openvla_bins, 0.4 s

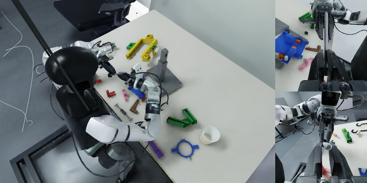R -84 -79 809, -85 -41 32, 51 -51 69, 9. L -116 -93 826, 70 70 -11, -54 42 -73, 6. Camera 824, 0 -52 -85

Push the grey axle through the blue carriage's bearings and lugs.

128 128 128 128 129 129 0 128 128 128 128 128 129 58
